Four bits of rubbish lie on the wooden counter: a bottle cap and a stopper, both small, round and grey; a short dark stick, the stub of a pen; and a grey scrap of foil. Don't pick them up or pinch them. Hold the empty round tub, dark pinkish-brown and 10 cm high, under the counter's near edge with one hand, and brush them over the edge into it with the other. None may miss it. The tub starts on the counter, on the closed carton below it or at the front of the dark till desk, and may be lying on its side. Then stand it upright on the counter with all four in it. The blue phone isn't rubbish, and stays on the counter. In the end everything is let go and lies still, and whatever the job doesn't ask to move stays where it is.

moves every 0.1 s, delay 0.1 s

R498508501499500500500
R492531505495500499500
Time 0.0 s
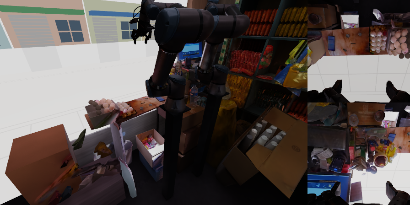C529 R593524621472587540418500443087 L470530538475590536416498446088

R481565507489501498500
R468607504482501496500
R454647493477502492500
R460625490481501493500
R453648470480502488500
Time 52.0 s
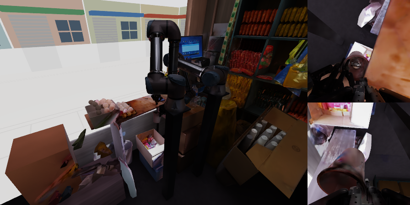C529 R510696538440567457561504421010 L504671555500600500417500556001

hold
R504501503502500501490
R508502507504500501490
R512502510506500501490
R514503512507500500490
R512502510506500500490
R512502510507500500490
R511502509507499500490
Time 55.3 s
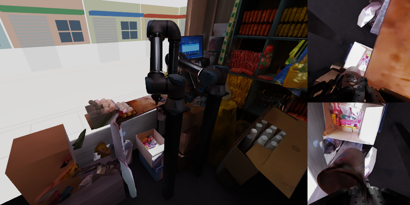C529 R522698548443576469562516423010 L504671555500600500418500557001

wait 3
L492501514501497500500
L470503546501490499500
L445502575502483499500
L436501582502481499500
L446499565502485500500
L462498543501490500500
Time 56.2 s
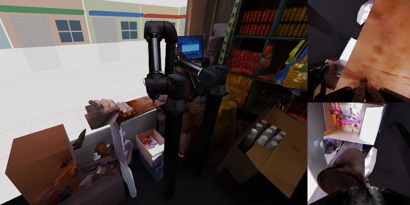C529 R522698548442576469562516423010 L495672569500600501412500547001

L478499523501495500500
L489499511
L495500505
L498500503
hold
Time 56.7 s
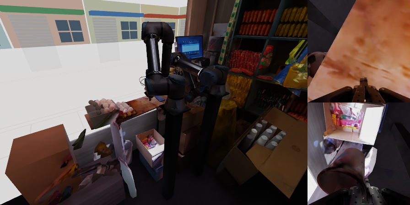C529 R522697548442576469562516423010 L487672577500600502409499541001

hold
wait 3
L495501508500499500500
L482503529500496500500
L463503555500492499500
L445502576499489499500
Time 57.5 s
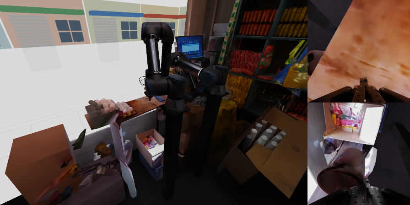C529 R522697548442576469562516423010 L486672580500600502409499541001

L435499583499488499500
L439498573499489499500
L455497551500492499500
L471497531500495499500
L484498516
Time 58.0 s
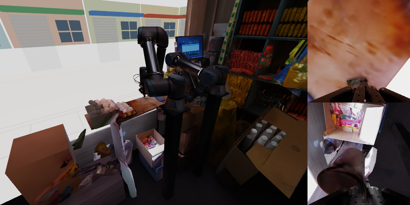C529 R522697548442576469562516423010 L470672601501600502405501531001

L492499508
L496500503
L498500501
hold
hold
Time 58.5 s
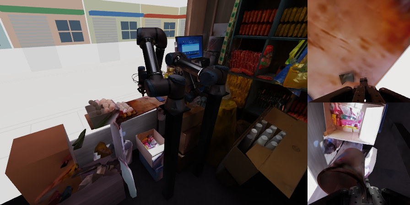C529 R522697548442576469562516423010 L467672604502600502404501529001

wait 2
L500504500
L500508500
L500512500
L500514501
L501515501
L502515500
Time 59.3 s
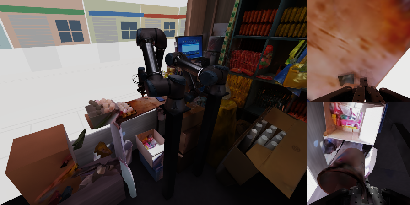C529 R522698548442576469562516423010 L467674603502600502404501529001

L505513499
L509510498
L512507498
L515504496
L516502496500503500500
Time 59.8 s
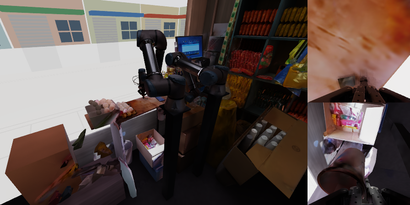C529 R522698548442576469562516423010 L468678603502600502404501529001

L517501496500506500500
L517500497500509500500
L517499497500511500500
L517499497501513500500
L517499496501513500500
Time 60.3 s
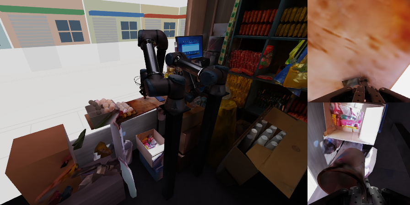C529 R522698548442576469562516423010 L473678602502600501406501535001

L517499495501514500500
L500500500500500500500
hold
L497500501
L497500501
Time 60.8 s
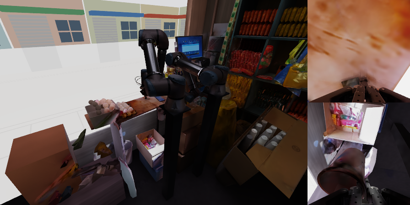C529 R522698548442576469562516423010 L474678601502600502408501539001

L498500501
hold
hold
hold
hold
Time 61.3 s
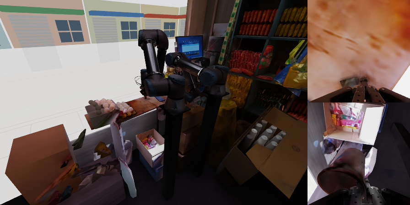C529 R522698548442576469562516423010 L474678601502600501407501537001

hold
L500496500
L500492500
L500487500
L500482500
L500480500
L500479500
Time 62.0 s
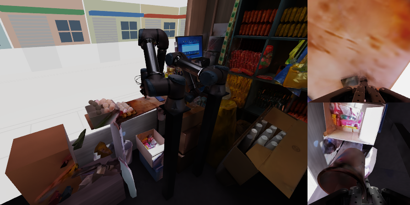C529 R522698548442576469562516423009 L474676601502600501407501537001

L500483500
L500488500
L500492500
L500495500
L500497501
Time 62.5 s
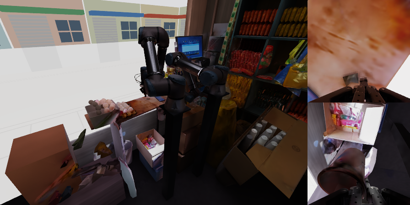C529 R522698548442576469562516423009 L474672601502600501407501537001

hold
hold
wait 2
L497501501499497501500
L492502502499492502500
L489503502498489502500
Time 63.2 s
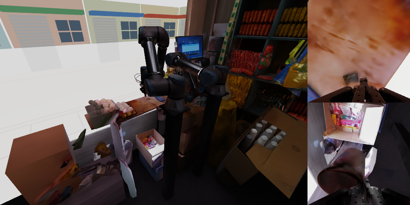C529 R522698548442576469562516423009 L474671602502600501407501537001

L491503501498490502500
L493503500498493501500
L496503500499496501500
L498502499
L499502499
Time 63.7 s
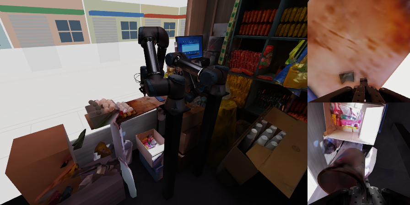C529 R522698548442576469562516423009 L471671602500600500404500529001

L499502499
hold
hold
hold
hold
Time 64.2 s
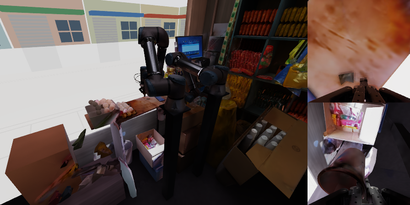C529 R522698548442576469562516423009 L471672602500600500404500528001

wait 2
R502500502500501500490 L500503500
R504499504500502500490 L500506500
R504499503 L500509500
R504500502 L500510501
R503500501 L501511501
R502500501 L501512501
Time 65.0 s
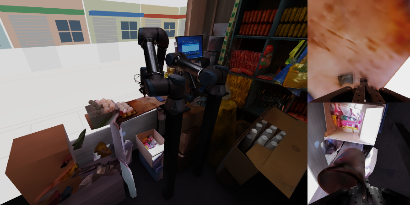C529 R523697549442576470561516423009 L471674602500600500404500528001

L502512500
L503512500
L505510499
L507508499
L510505498
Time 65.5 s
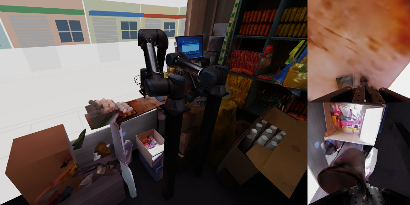C529 R523697549442576470561516422009 L471677602500600500404500528001

L511503497
L513502496
L513501496500502499500
L513500497500504499500
L513499498500506500500
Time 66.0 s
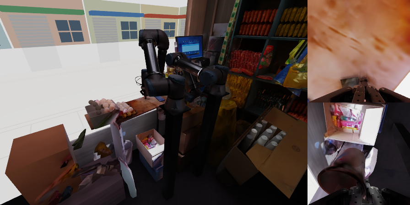C529 R523697549442576470561516422009 L474679601500600500404500529001

L514499497500508500500
L500500500500500500500
L500500500
L498499501
L498499501
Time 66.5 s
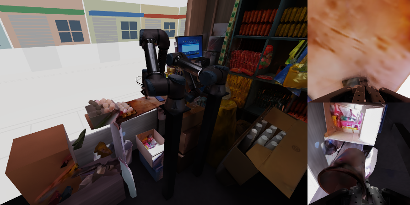C529 R523697549442576470561516422009 L476679600500600500405500532001

L498499501
hold
hold
hold
hold
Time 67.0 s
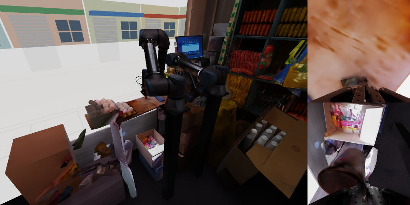C529 R523697549442576470561516422009 L475678601500600500405500530001

hold
L500496500
L500492500
L500487500
L500482500
L500480500
L500479500
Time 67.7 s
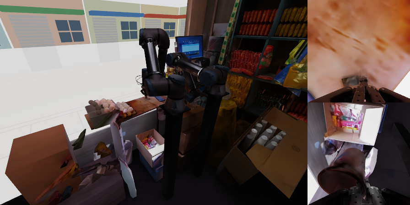C529 R523697549442576470561516422009 L475676601500600500405500530001

L500483500
L500488500
L500493500
L500496500
L500498500
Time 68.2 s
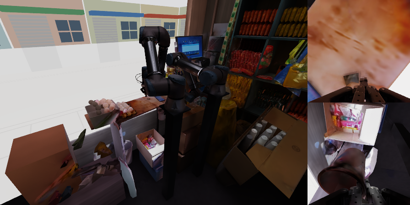C529 R523697549442576470561516422009 L475672601500600500405500530001

hold
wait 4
L497501501
L491502503500499500500
L488502504
L489503504
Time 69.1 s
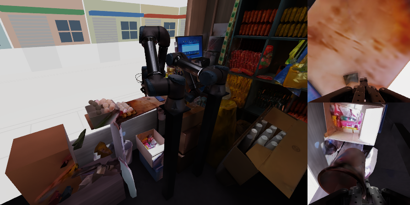C529 R523697549442576470561516422009 L475671601500600500405500530001

L493503502
L496503501
L498502500
L499502500
hold
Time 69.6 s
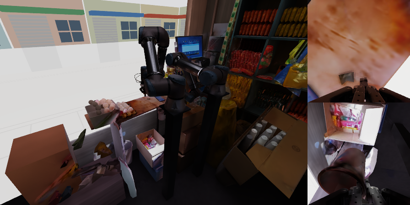C529 R523697549442576470561516422009 L473672602500600500404500529001

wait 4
L500503500
L500505500
L500507500
L500508501
L500508501
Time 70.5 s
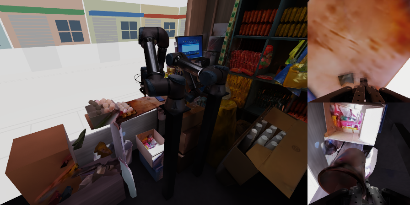C529 R523697549442576470561516422009 L472673602500600500404500529001

L500508501
L500507500
L500506500
L500506500
L500505501
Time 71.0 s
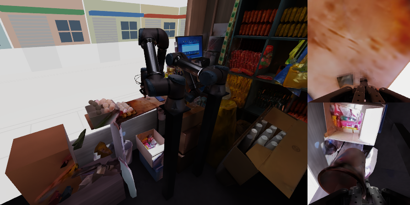C529 R523697549442576470561516422009 L472675602500600500404500529001

L500505501
L500504501
L500504501
L500503500
L500503500
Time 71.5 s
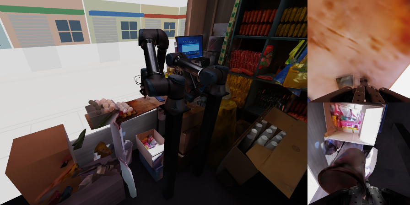C529 R523697549442576470561516422009 L472677602500600500404500529001

L500503500
L500504500
L500504501
L500504501
L500503501
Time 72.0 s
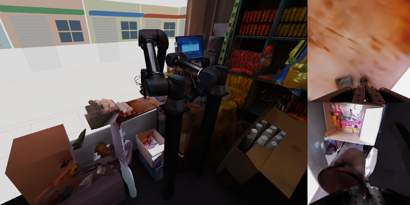C529 R523697549442576470561516422009 L473678602500600500404500529001

L500503501
L500503500
L500503500
L500500500
hold
L500499500
hold
L500496499
L500492499
L500488499
